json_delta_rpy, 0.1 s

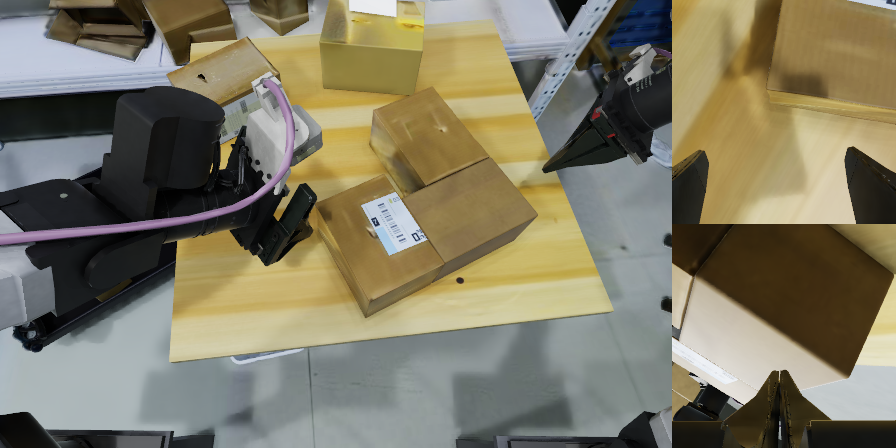R 355 -274 122, 8 50 -86, -56 -69 -45, 0. L 287 58 112, 48 -63 -60, -79 -62 2, 63. Camera 57 -1 548, 44 1 -90, 1 -100 0

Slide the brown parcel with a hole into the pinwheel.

{"left": {"position": {"x": 11.1, "y": 6.8, "z": 3.0}, "rotation": {"roll": 0.1, "pitch": 0.2, "yaw": 2.3}}}
